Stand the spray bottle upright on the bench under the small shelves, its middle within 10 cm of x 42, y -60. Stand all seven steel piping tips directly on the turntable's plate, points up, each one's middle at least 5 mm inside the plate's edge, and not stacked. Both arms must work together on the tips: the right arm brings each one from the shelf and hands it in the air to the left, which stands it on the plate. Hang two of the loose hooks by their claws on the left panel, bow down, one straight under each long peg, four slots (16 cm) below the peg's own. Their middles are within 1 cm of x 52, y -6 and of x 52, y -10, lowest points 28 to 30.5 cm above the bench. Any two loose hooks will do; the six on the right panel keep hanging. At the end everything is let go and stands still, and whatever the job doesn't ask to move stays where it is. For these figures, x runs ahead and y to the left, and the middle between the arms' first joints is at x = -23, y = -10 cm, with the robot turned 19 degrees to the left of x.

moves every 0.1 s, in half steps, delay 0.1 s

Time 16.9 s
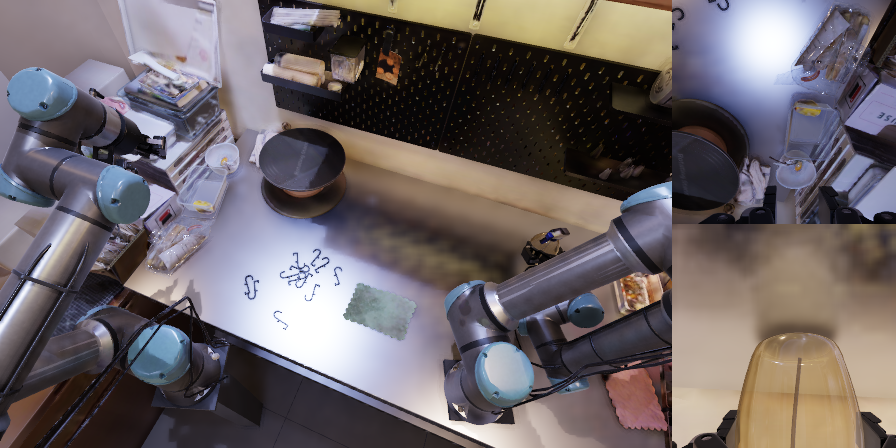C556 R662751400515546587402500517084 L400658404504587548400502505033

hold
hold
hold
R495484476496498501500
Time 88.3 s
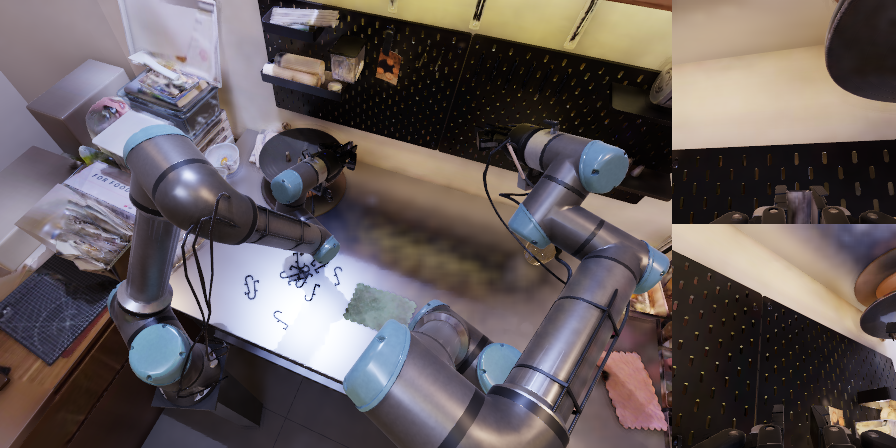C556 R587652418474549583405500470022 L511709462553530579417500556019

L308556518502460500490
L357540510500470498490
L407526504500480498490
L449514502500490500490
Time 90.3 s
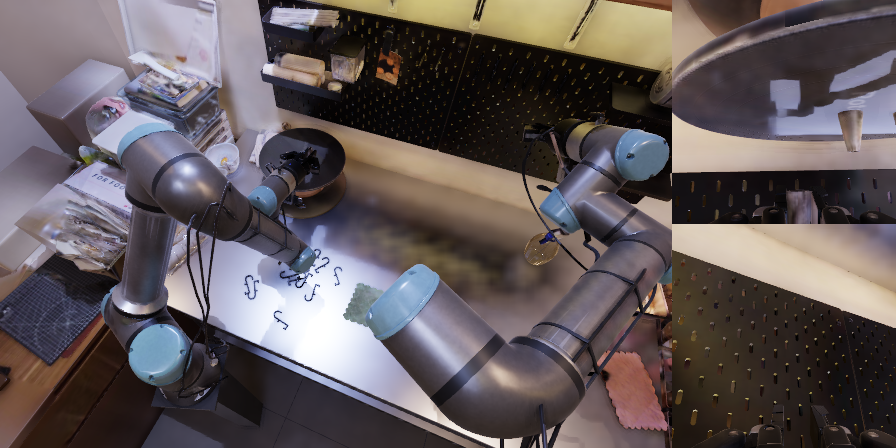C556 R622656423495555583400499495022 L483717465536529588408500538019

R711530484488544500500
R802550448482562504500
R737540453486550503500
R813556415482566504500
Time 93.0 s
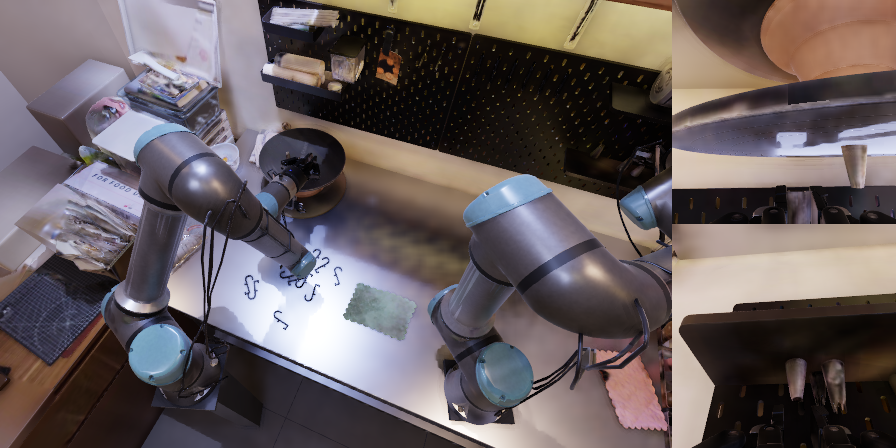C556 R697674414534567566411500546022 L483724465536529588408500538019

R502532510 L500534502
R501522506 L500528502
R500514502 L500524500
R500508502 L500518500
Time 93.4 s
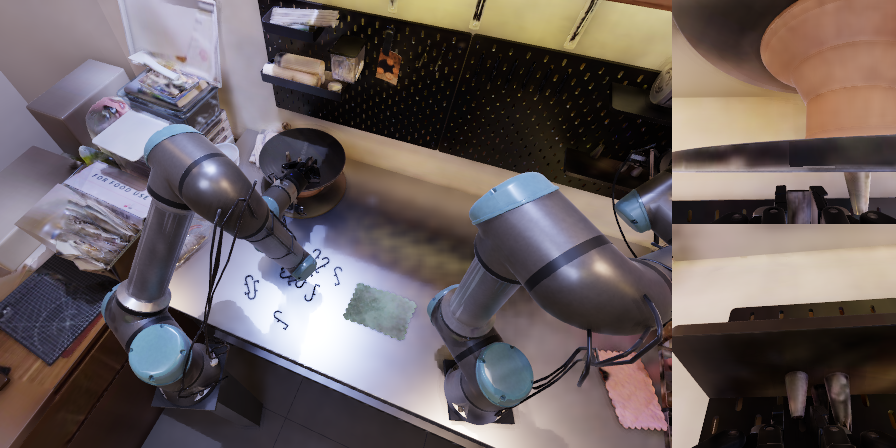C556 R697678415534567566411500546022 L483728465536529588408500538019

R500504500 L500514500
R500502502500498500477 L500510500500500500514
R498500502500498500477 L500506500500500500512
R498500502500498500477 L500504500500500500512
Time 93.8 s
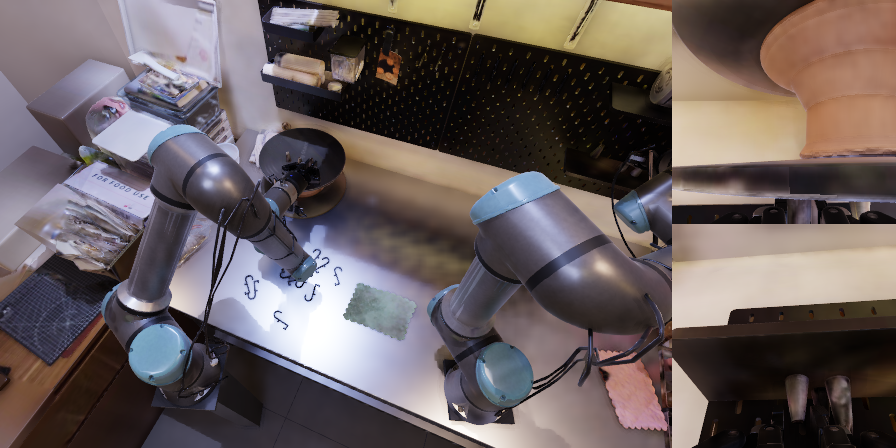C556 R697678415534567566411500546022 L483730465536529588408500538019

R500498500 L500504500500498500512
R500498500500500500489 L500492500500498500511
R500498500500500500489 L500480500
R500478498500502500489 L496466493
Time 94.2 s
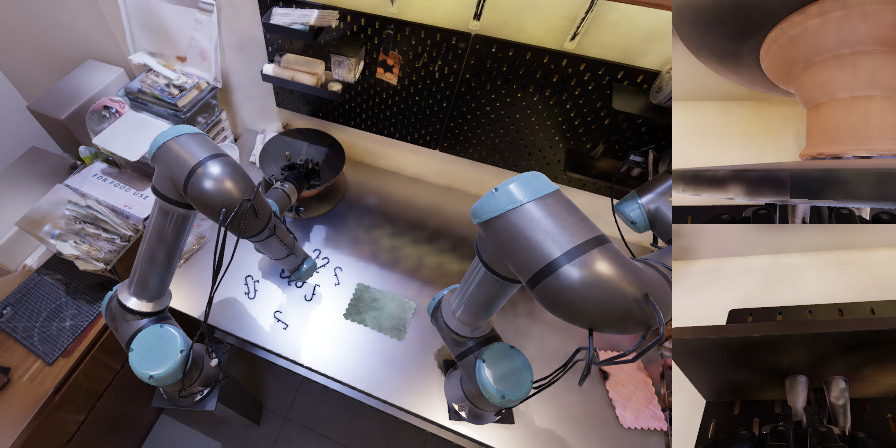C556 R697678415534567566411500545010 L483730465536529589407500538031

R499458496 L495454485
R493442485 L491448477
R486430472 L488444472
R480428461 L488442470
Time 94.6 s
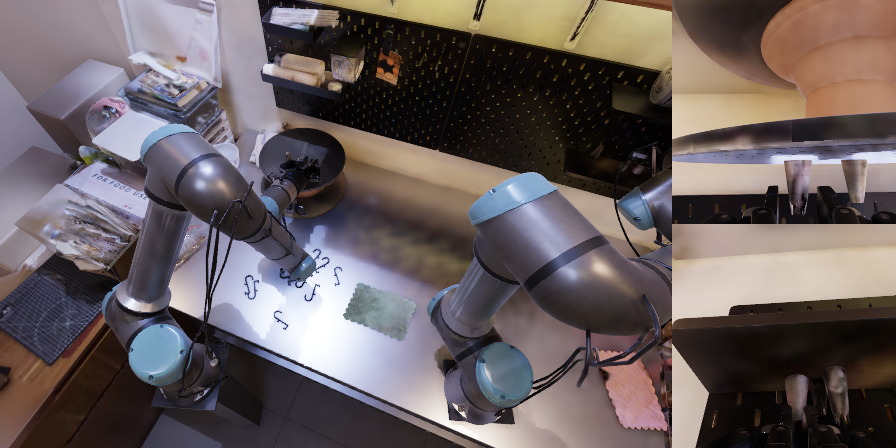C556 R697675415534567566411500546010 L483725464536529589407500537031

R474430452 L485442468
R480446461 L489456476
R484462473 L493468483
R491476484 L496482489
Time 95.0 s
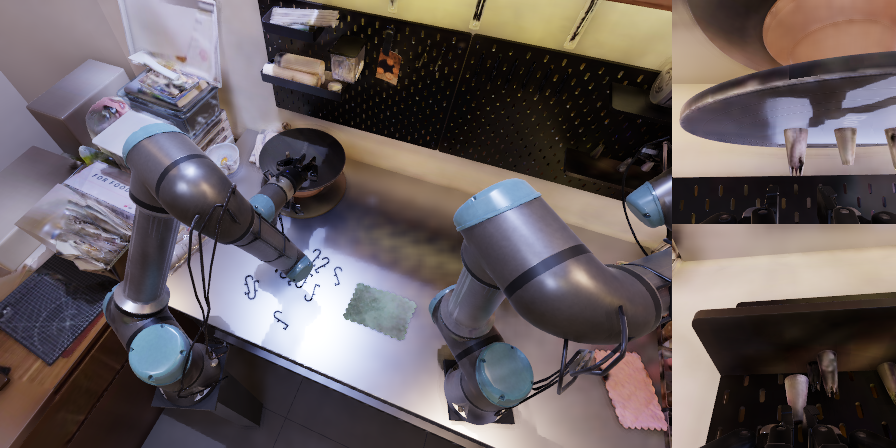C556 R695668410534567566411500546010 L481719460536529589407500537031

R494486491 L497490495
R497490496 L499494496
R498494498 L500496498
hold
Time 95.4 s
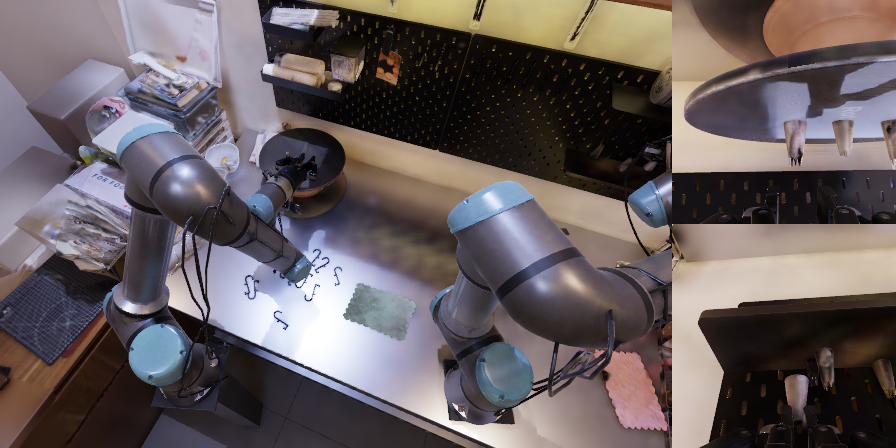C556 R694665408534567566411500546010 L481718459536529589407500537031

hold
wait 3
L516494499498504500500
L567476497498516500500
L638448487498532500500
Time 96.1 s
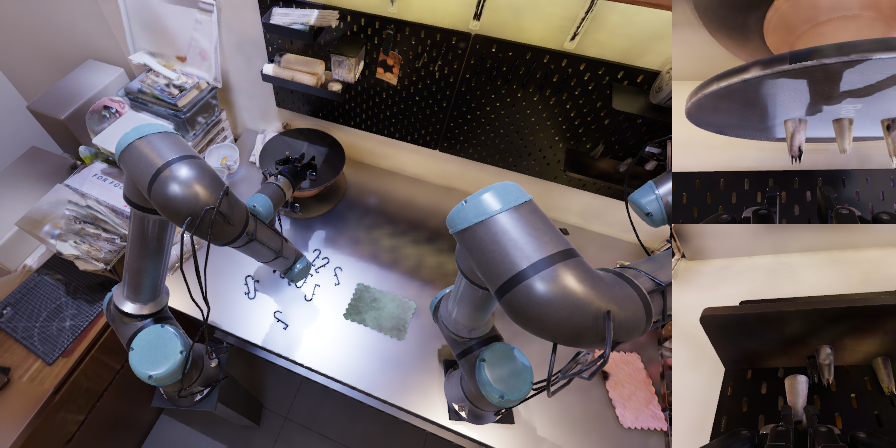C556 R694665408534567566411500546010 L481717459536529589407500538031

L720410470498550500500
L694418471498544500500
L744384445498558500500
L682408453500544500500
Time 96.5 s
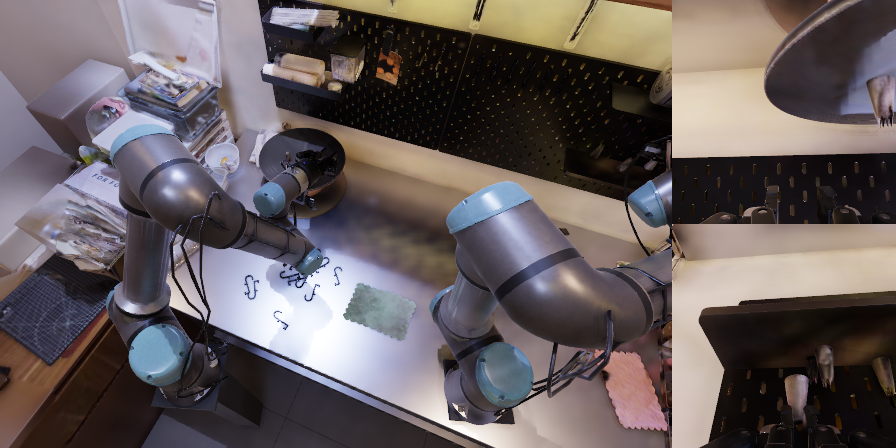C556 R694665408534567566411500546010 L502710457550530581415500552031

L729370420500558500500
L674396433500544500500
L714356396500558500500
L662384415500546500500
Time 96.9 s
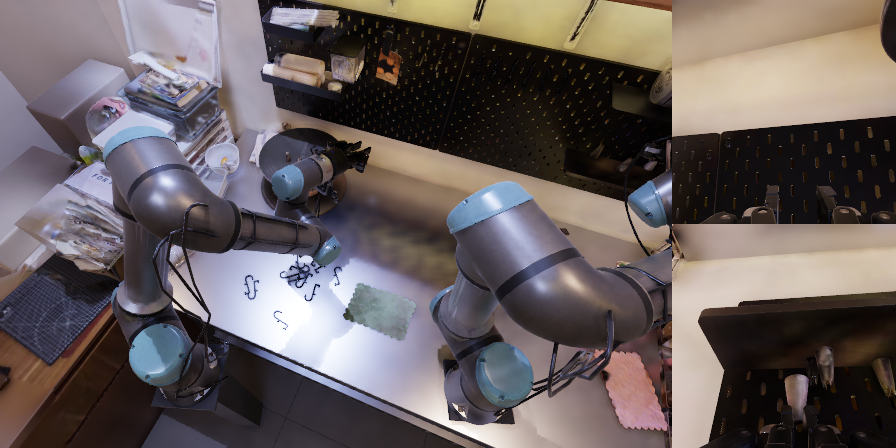C556 R694665408534567566411500546010 L526697450565531569427500569031

L692346378502558500500
L644378402502544500500
L659348368502554498500
L655332349502556498500
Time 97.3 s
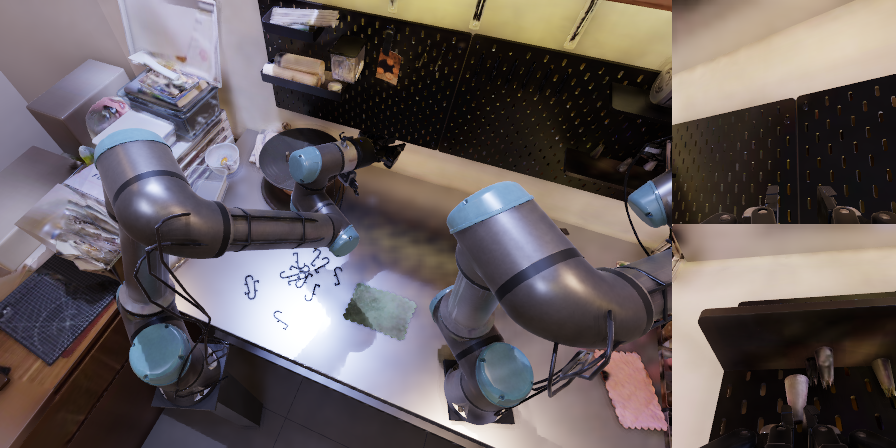C556 R694665408534567566411500546010 L548681437579531554444500583031

L622362374502546498500
L607364373502544498500
L578392399502534498500
L553422426502524500500
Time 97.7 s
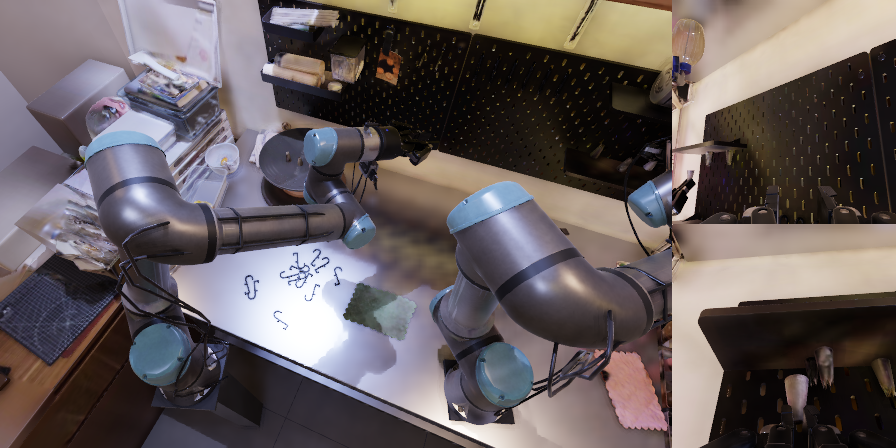C556 R694665408534567566411500546010 L564664422588530537461500592031

L531450453500516500500
L517472474500508500500
L510486488
L505492495
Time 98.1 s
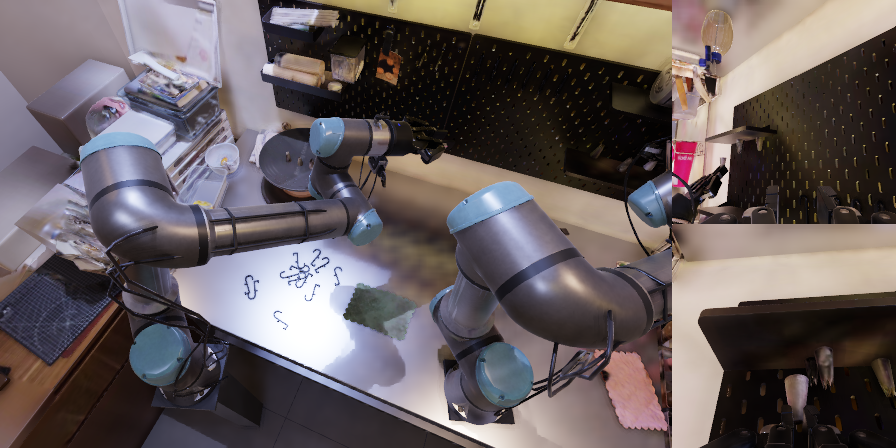C556 R694665408534567566411500546010 L568657415591530530469500595031

L504494497
L502496498
hold
hold
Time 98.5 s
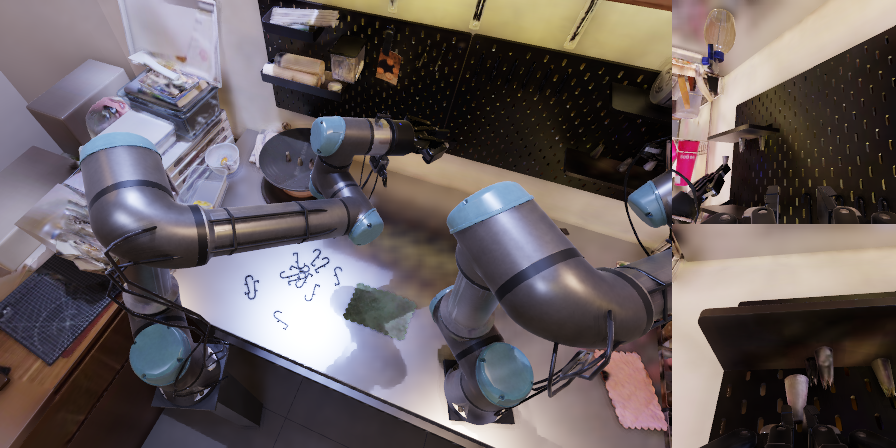C556 R694665408534567566411500546010 L569656414591530529469500595031

R476496513500494500490
R409492545500480500490
R309484583500460500490
R196480612500438500490
R229484595500446500490
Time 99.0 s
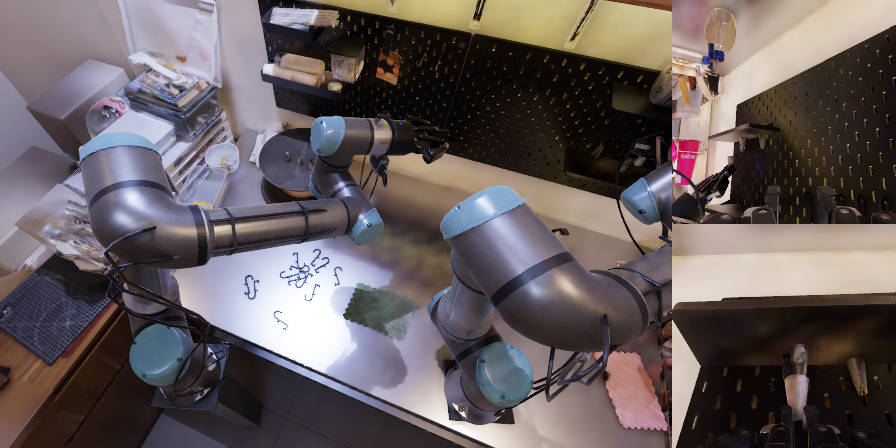C556 R684664413529567568408500540010 L569655414591529529469500595031

R293488566500460500490
R238488556500448500490
R300492538500460500490
R207490532500442500490
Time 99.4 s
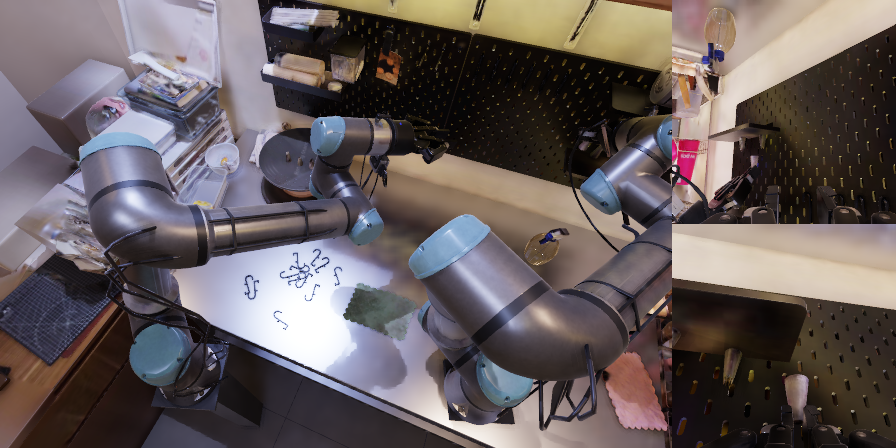C556 R653662423514567573402500519010 L569655414591529529469500595031

R265494518500454500490
R200494501500440500490
R268496493500454500490
R232498474500446500490
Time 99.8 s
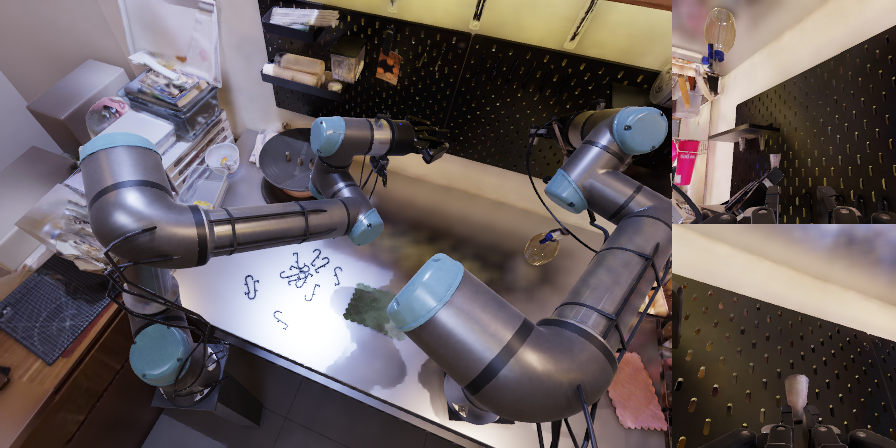C556 R622661426499567574400500498010 L569656414591529529469500595031

R236500457500446500490
R292500460500458500490
R331502460500464500490
R394502472498478500490
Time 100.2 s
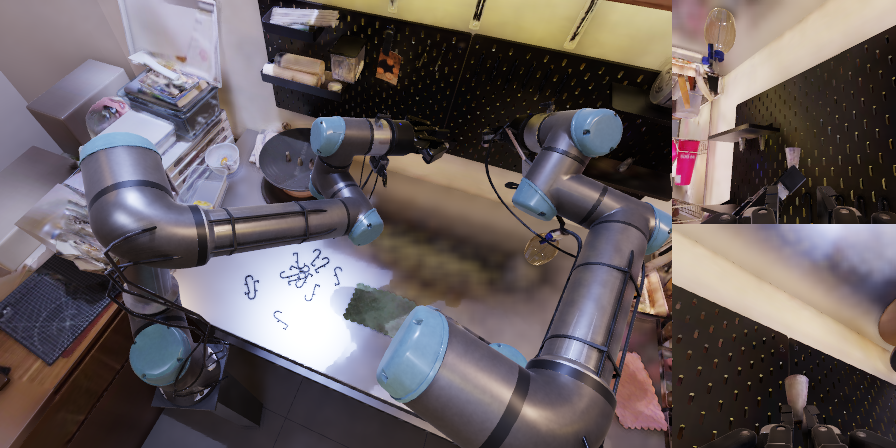C556 R593660423483567573403500477010 L569656414591529529469500595031

R437502482498486500490
R465502491498492500490
R483502495
R491502498
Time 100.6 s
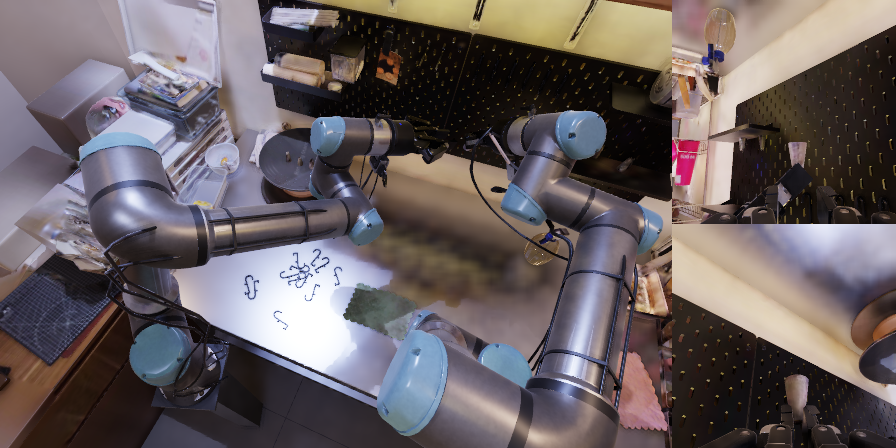C556 R583661420478567571405500470010 L569656414591530529469500595031

R494500499
R496500499
hold
hold
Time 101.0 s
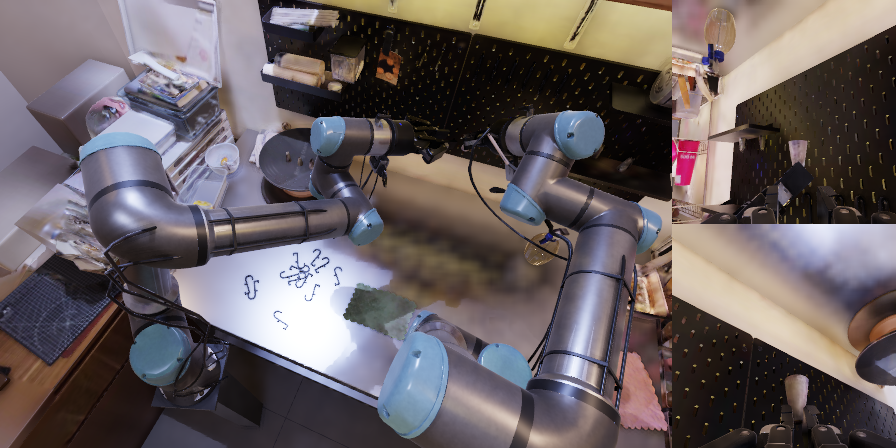C556 R582661420477567570405500469010 L569656414591530529469500595031

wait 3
L507510505
L514518507
L520528510
L523532512
L525534511
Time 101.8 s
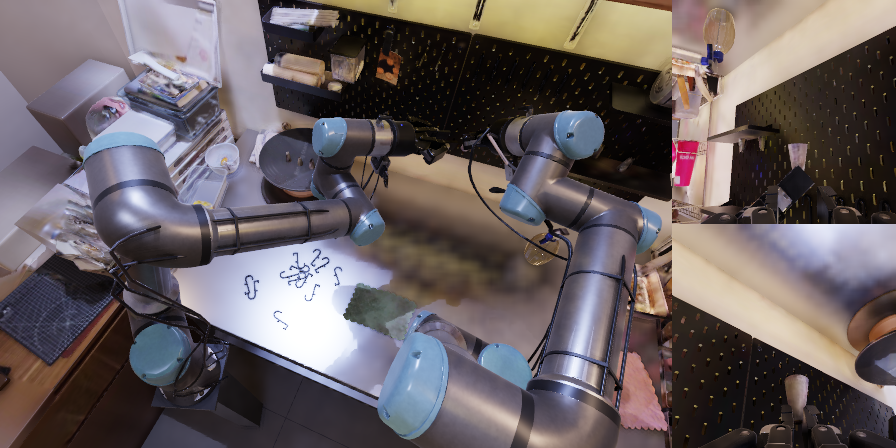C556 R582661420477567570405500469010 L570657415591529529469500595031

L527536511
L527536511
L527536511
L527532511
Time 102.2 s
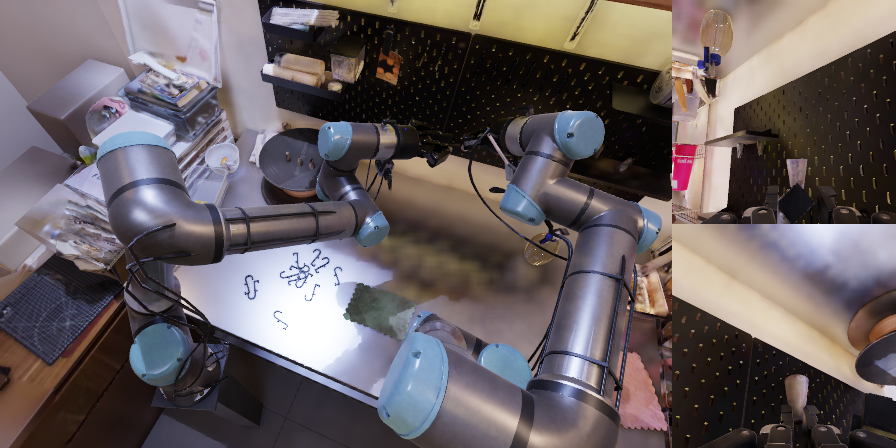C556 R582661420477567570405500469010 L573661416591529529469500595031

L527526511
L528522509
L526518509
L526516507
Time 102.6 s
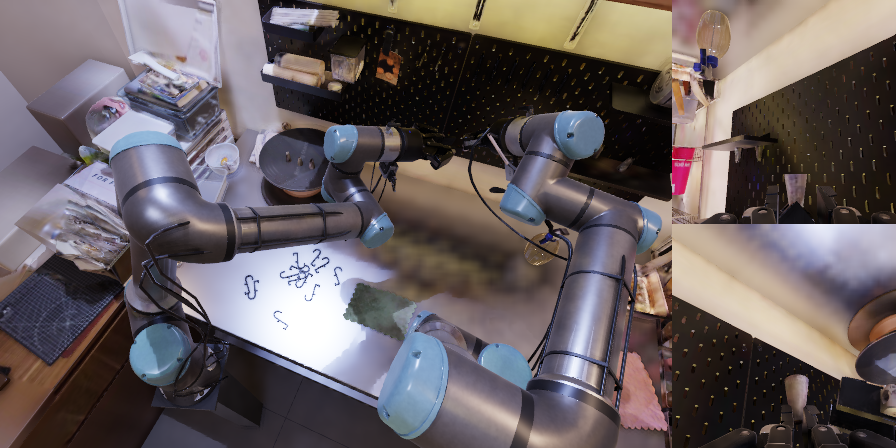C556 R582661420477567570405500469010 L576664417591529529469500595031

L524516507
L519512504
L517510505
L517508505
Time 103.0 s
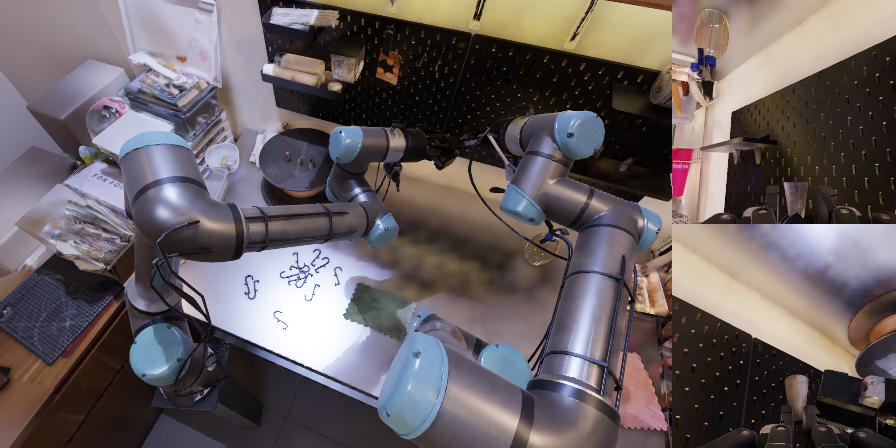C556 R582661420477567570405500469010 L578665418591529529469500595031

L517506503
L517506503
L515506503
L515506503
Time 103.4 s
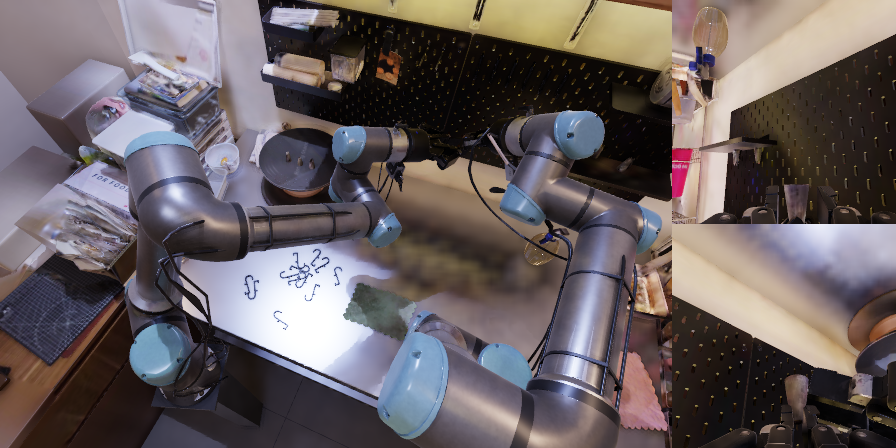C556 R582661420477567570405500469010 L580666419591529529469500595031

L513506504
L513504502
L513504502
L511504502
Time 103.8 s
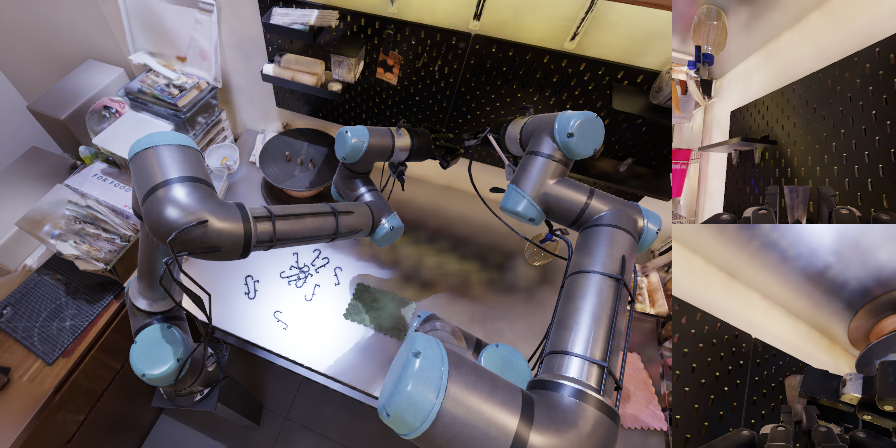C556 R582661420477567570405500469010 L581666419591529529469500595031

L511504502
L511504502
L511506502
L510506500
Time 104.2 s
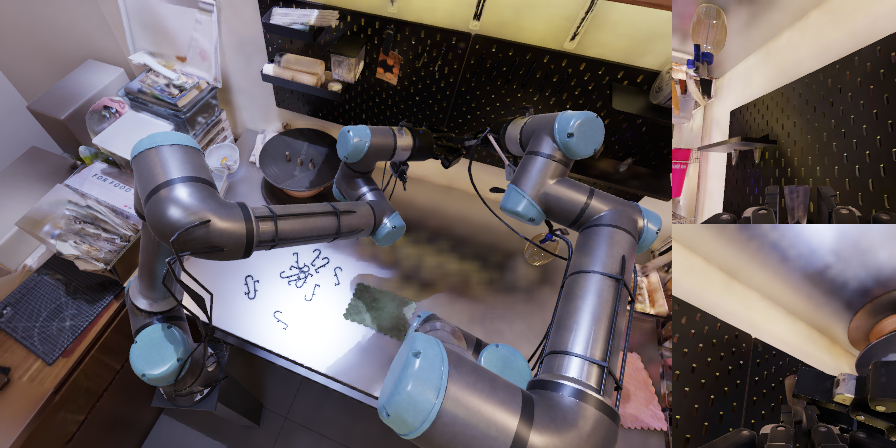C556 R582661420477567570405500469010 L582666420591529529469500595031

L510506500
L510504500
L511504502
L508504500
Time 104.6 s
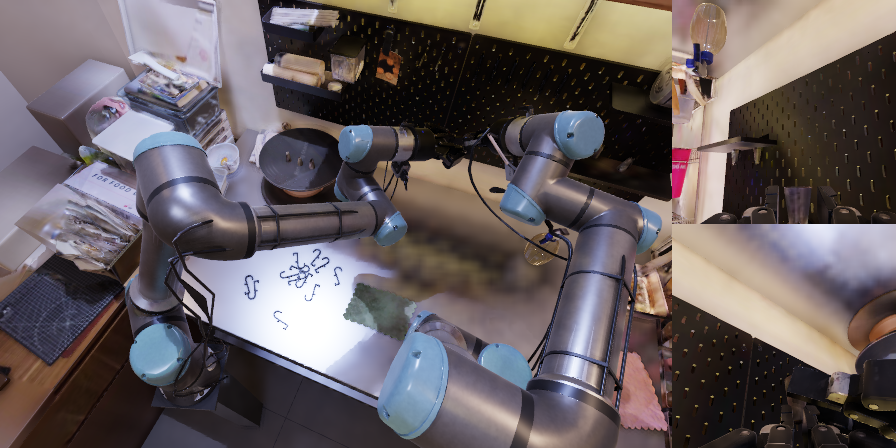C556 R582661420477567570405500469010 L583666420591529529469500595031

L506504501
L506504499
L504504499500500500470
L504504499500500500470
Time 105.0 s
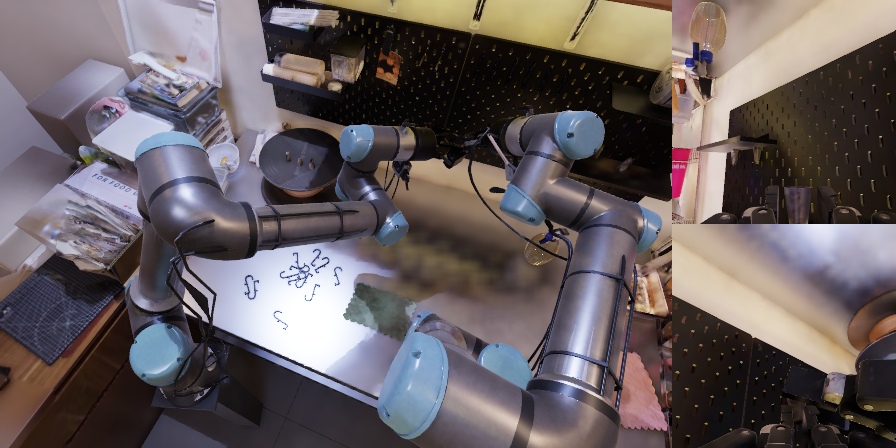C556 R582661420477567570405500469010 L584666420591529529469500595031

L502504500500500500470
hold
L500502500500500500480
L500500500500500500483
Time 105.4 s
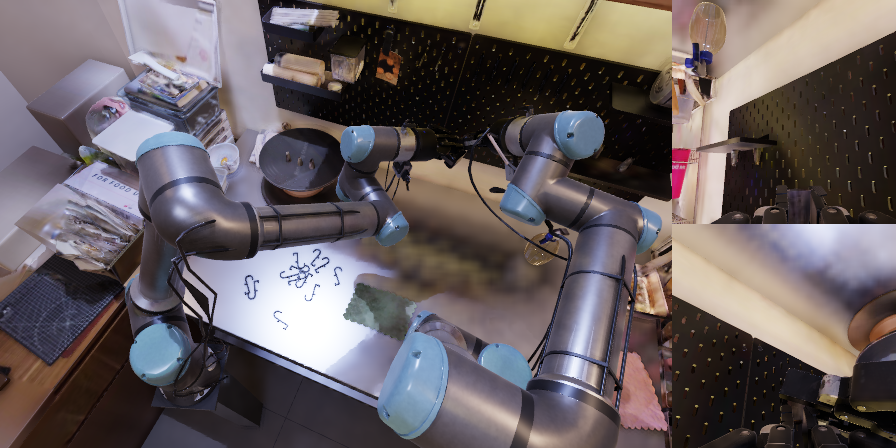C556 R582661420477567570405500469010 L584666420591529530469500595018

L500500500500500500483
L500500500500500500483
R500500500500500502514
R500500500500500502513
R500500500500500502513
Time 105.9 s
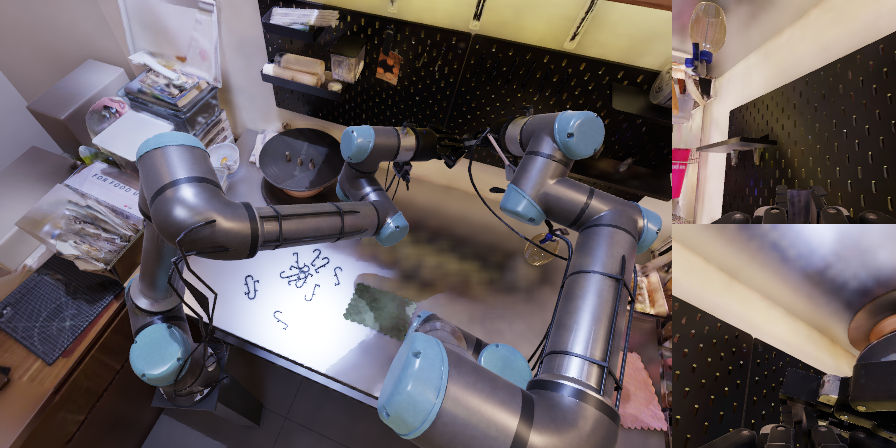C556 R582661420477567570405500469010 L584666420591529530469500595018

R500500500500500500513
R502486500
R502472500
R521454494
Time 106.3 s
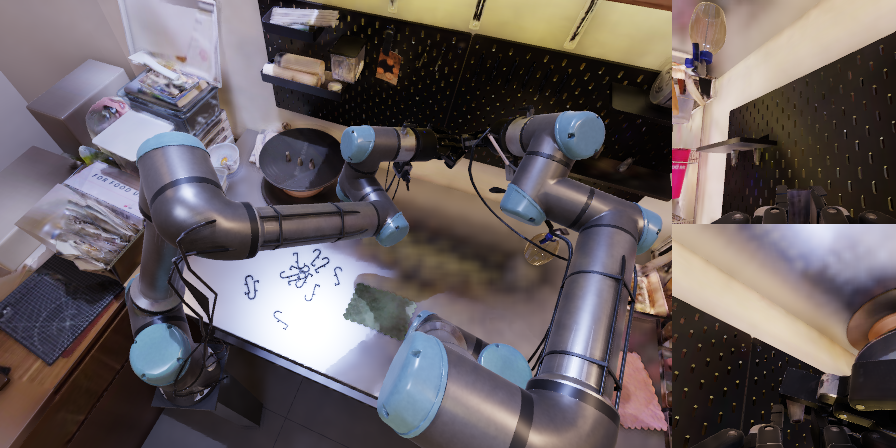C556 R582661420477567570405499469023 L584667420591529530469500595018

R542440487
R540450488
R533462491
R519476494
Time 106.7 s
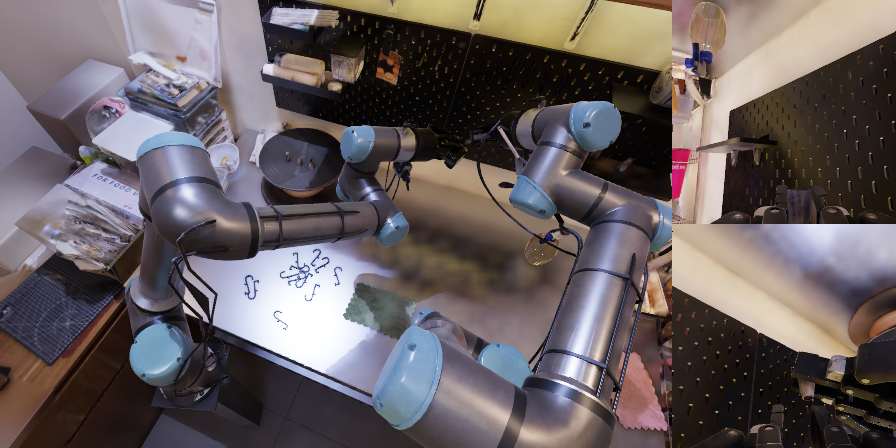C556 R585655419477567570405500469023 L584667420591529530469500595018

R510486498
R504492499
R502496500
hold
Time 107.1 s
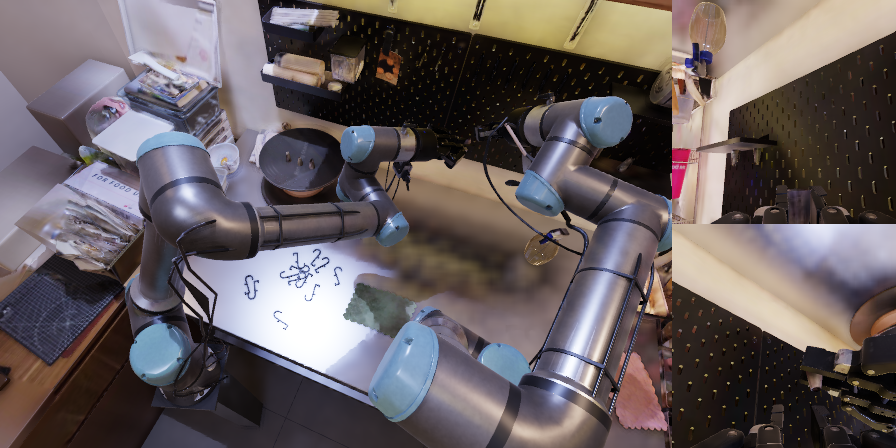C556 R587653419477567570405500469023 L584667420591529530469500595018

hold
L487516515500496500490
L448556557498480502490
L384612615498458502490
L303672670498432502490
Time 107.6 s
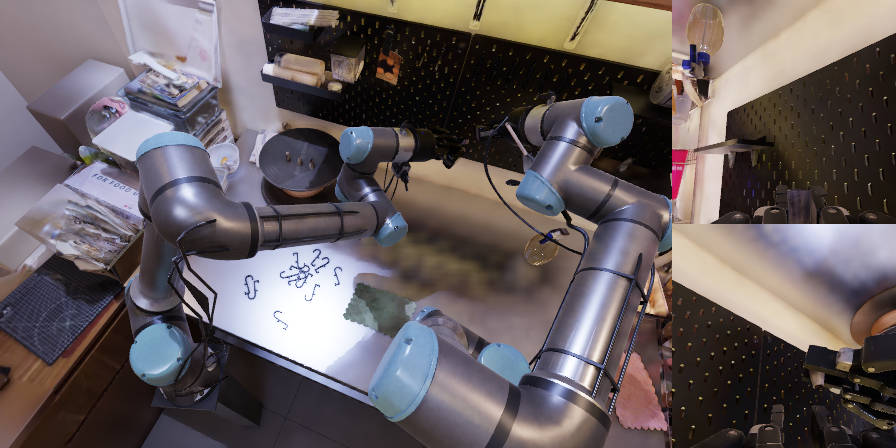C556 R587653419477567570405500469023 L582668422590529532467500594018

L323654647498440502490
L361616609498454502490
L307634618498442502490
L232658631500426500490
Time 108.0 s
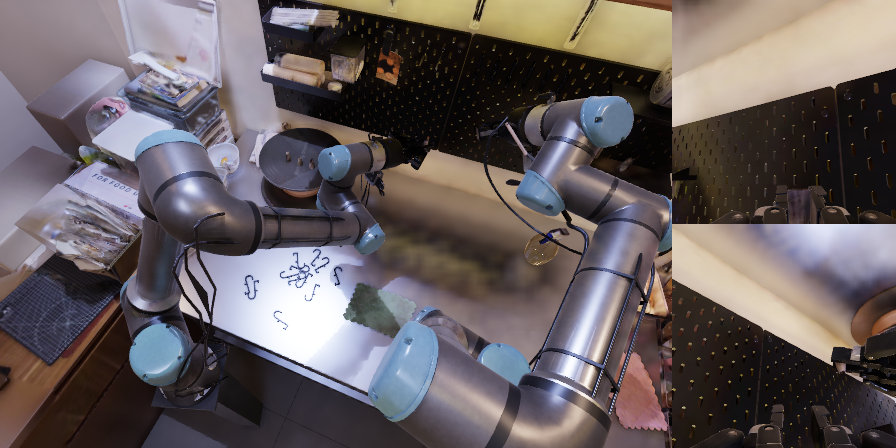C556 R587653419477567571405500469023 L563686439580530552446500584018

L263638611500436500490
L314604580500450500490
L272608574500444500490
L228612567502436500490
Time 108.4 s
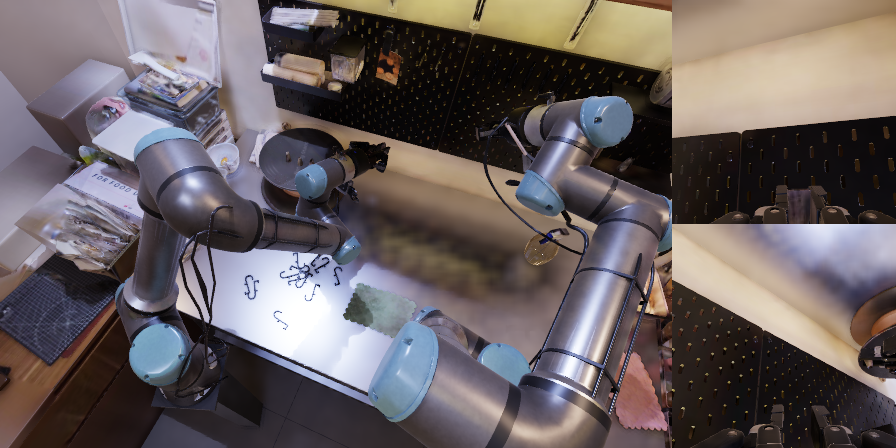C556 R587653419477567570405500469023 L536701453564531570426500567018

L266592553502444500490
L255586541502444500490
L301566525502454500490
L356546514502468500490
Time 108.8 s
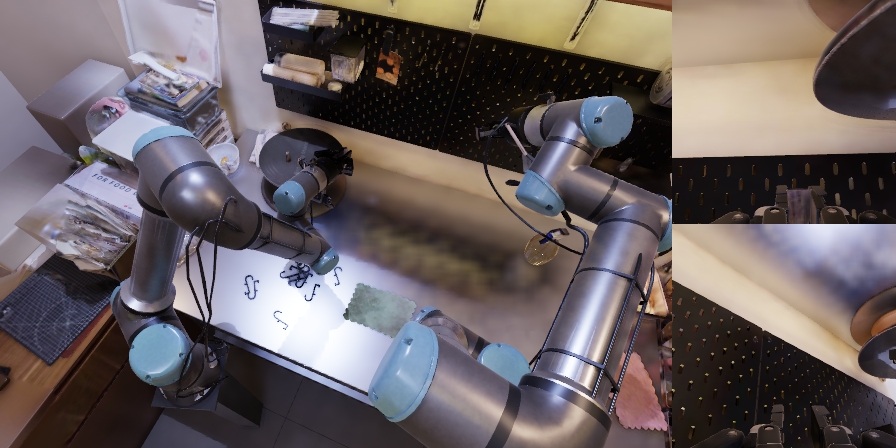C556 R587653419477567570405500469023 L508712460546530584412500548018

L408530508500480500490
L448516504500488500490
L474510501
L488506500
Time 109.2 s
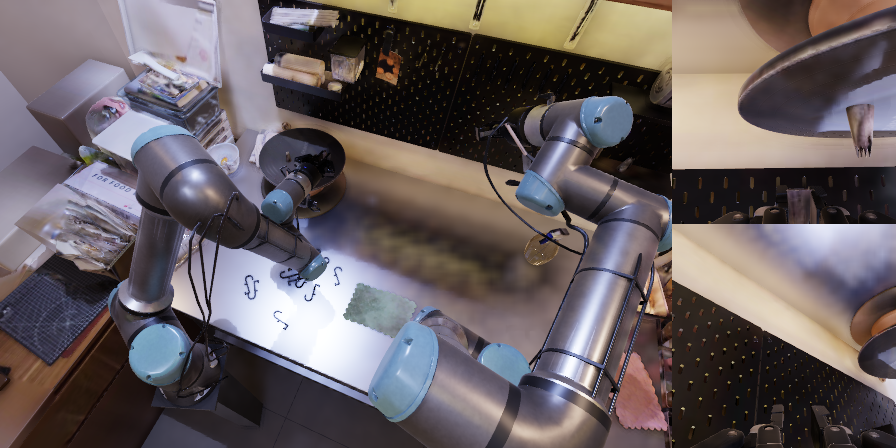C556 R587653419477567570405500469023 L494716461537529588408500539018

L494504501
L496504501
hold
hold
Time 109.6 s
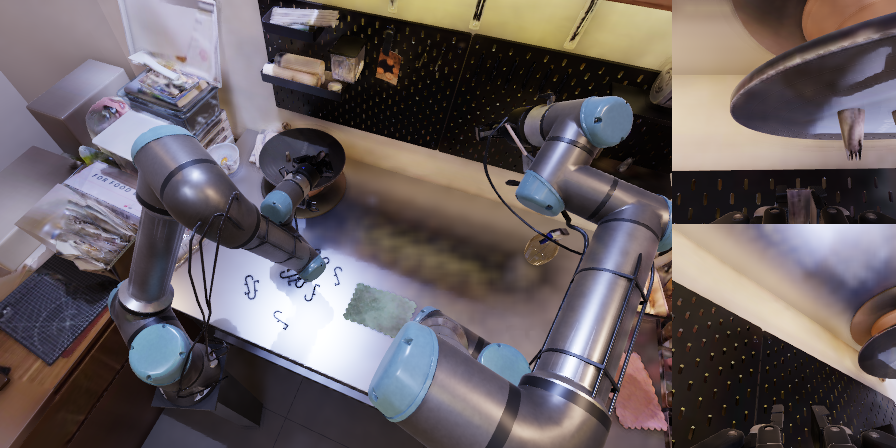C556 R587653419477567570405500469023 L493717461536529589407500538018

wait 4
R526502509502506500500
R598508529504520501500
R704520549508542500500
R819538557511564502500
